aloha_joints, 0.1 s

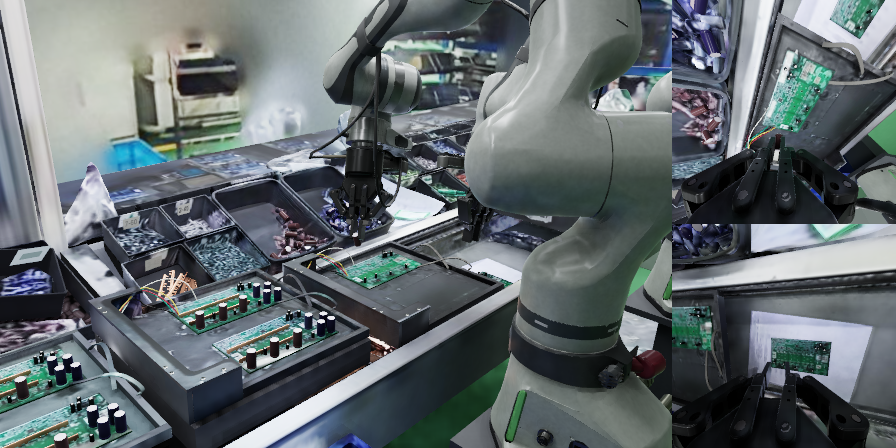R joints -46 21 43 -149 0 163 -6, 425 -201 22, -1 23 -97, 1 -97 -23, 26. L joints -47 33 25 -107 1 116 44, 506 76 81, -24 36 -90, -93 -36 10, 13. Camera -248 848 521, 68 -64 -36, -69 -73 0
[-0.827, 0.575, 0.429, -1.864, 0.025, 2.016, 0.776, 0.14, -0.808, 0.365, 0.756, -2.608, -0.002, 2.842, -0.102, 0.29]

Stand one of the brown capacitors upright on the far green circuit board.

[-0.862, 0.621, 0.438, -1.818, 0.066, 1.929, 0.697, 0.00, -1.005, 0.410, 0.907, -2.521, 0.111, 2.705, -0.270, 0.30]
